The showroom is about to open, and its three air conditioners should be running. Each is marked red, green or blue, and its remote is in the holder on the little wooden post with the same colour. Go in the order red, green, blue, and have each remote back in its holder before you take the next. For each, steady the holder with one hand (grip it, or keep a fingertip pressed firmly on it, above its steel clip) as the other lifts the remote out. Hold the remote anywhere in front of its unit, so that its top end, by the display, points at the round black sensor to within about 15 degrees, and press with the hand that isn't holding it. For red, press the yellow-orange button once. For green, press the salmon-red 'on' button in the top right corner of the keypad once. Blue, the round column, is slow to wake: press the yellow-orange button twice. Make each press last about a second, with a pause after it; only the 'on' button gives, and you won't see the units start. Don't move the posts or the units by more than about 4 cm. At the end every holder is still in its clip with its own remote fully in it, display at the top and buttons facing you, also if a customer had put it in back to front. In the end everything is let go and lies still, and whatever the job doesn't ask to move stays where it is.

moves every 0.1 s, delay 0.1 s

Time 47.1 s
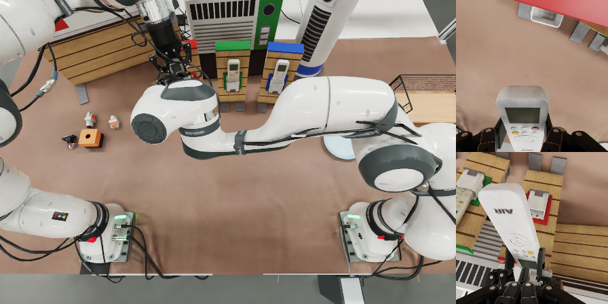C569 R458640372491555583405520477000e580598295 L457649376520591464590497544048e388572299

R521515492505505499500 L509508526525502515490
R525519493508505499500 L517505531534502520490
R528520494510505499500 L524501530538502523490
R530520494511504499500 L527497529541503522490
R532518494511504500500 L528495529542504521490
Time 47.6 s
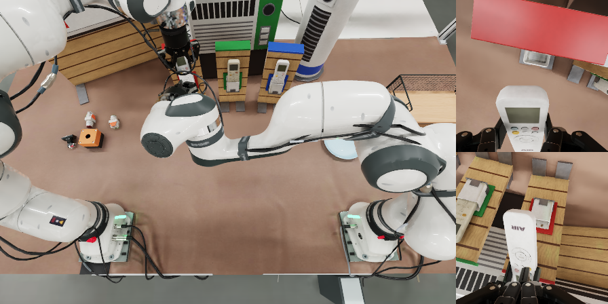C569 R462650371495549587404521483000e581597294 L461651388493600504593505537048e392571295

R534517494511503500500 L520496529543505517490
R535516494512502501500 L512497529543507514490
R535515494511501501500 L498500525540509509490
R535514493510501501500 L484502521536510505490
R532510494508500501500 L472505514529510500490
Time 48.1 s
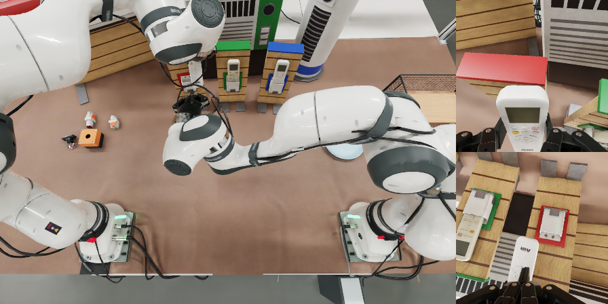C569 R471662370496538592403520487000e583594294 L466650400478579557596506528048e394569288

R528505494507500500500 L464505509523510497490
R523499495506500500500 L466504503517508496490
R519495496505500500500 L471502500512506495490
R514491497504500500500 L482500497507503496490
R511488497503500500500 L493498497504501496490
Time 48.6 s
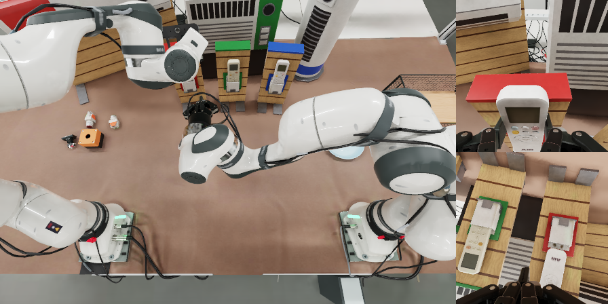C569 R476667369495533594403520488000e584592293 L455653404486565575599501517048e389565280

R509487497 L500497499503499496490
R508487498 L503497501502499496490
R507487498 L504498502502499496490
R507488498 L504498502502499496490
R506490498 L502499501501499497490
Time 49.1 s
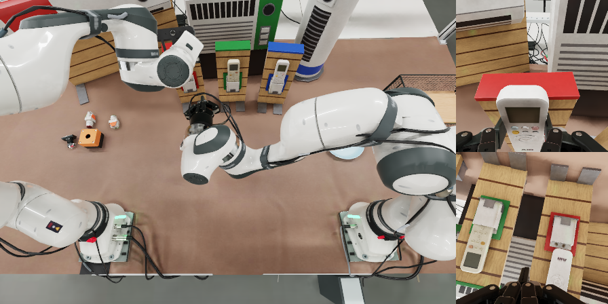C569 R477666369495532595403520488000e585590292 L455653403487564576599499517048e387565278

R505493498
R503497498
R502500499
hold
R500502500
